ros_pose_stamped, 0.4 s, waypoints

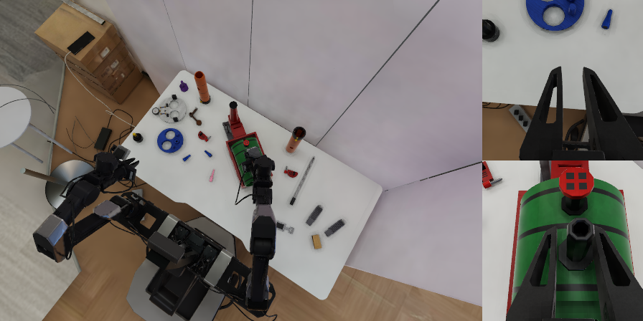R 477 -5 175, 54 68 -49, 78 -62 0, 26. L 183 343 267, 67 6 -74, 7 -100 -2, 18. Camera 165 -159 1323, 22 14 -97, 53 -85 0
right_pose: {position: {x: 0.4768, y: -0.0047, z: 0.1750}, orientation: {x: -0.777, y: -0.377, z: -0.454, w: 0.218}}
right_gripper: {position: 0.0263}
left_pose: {position: {x: 0.1829, y: 0.3428, z: 0.2669}, orientation: {x: -0.933, y: -0.029, z: -0.358, w: 0.020}}
left_gripper: {position: 0.0177}

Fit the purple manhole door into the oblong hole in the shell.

right_pose: {position: {x: 0.4633, y: -0.0804, z: 0.2173}, orientation: {x: -0.718, y: -0.547, z: -0.404, w: 0.148}}
right_gripper: {position: 0.0622}
left_pose: {position: {x: 0.2949, y: 0.3595, z: 0.2771}, orientation: {x: -0.916, y: -0.041, z: -0.398, w: 0.019}}
left_gripper: {position: 0.0470}
